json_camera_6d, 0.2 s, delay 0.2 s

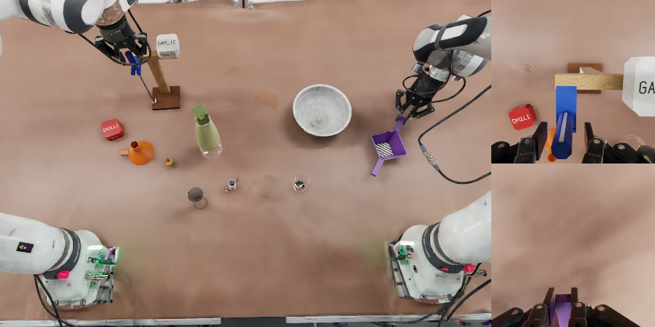R 540 -153 1125, -26 69 68, 85 49 -17, 19. L -329 -299 945, 0 35 94, 100 -9 3, 43. Camera 1055, -1 -33 -94
{"right": {"position": [0.540, -0.153, 1.125], "rotation": [0.452, -0.533, 0.715, 0.854, 0.491, -0.174], "gripper": 0.019}, "left": {"position": [-0.329, -0.299, 0.945], "rotation": [-0.093, -0.934, 0.345, 0.996, -0.088, 0.028], "gripper": 0.043}}

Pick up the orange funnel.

{"right": {"position": [0.540, -0.153, 1.125], "rotation": [0.453, -0.532, 0.716, 0.853, 0.491, -0.175], "gripper": 0.000}, "left": {"position": [-0.329, -0.302, 0.942], "rotation": [-0.094, -0.932, 0.349, 0.996, -0.087, 0.036], "gripper": 0.042}}
